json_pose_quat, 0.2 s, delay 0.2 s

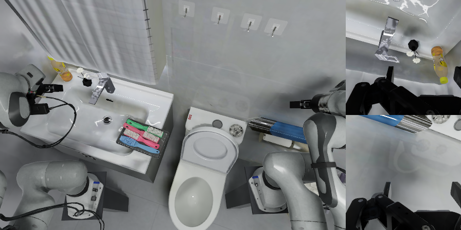R 244 -534 807, 47 1 -88, 0 100 1, 88. L 356 524 817, 49 -1 -87, 0 100 -1, 88. Camera -174 -6 1618, 43 1 -90, -3 -100 -2
{"right": {"position": [0.244, -0.534, 0.807], "rotation": [0.241, 0.003, 0.970, 0.004], "gripper": 0.088}, "left": {"position": [0.356, 0.524, 0.817], "rotation": [0.254, -0.003, 0.967, -0.006], "gripper": 0.088}}

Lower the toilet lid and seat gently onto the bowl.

{"right": {"position": [0.252, -0.497, 0.787], "rotation": [0.213, -0.065, 0.975, 0.008]}}
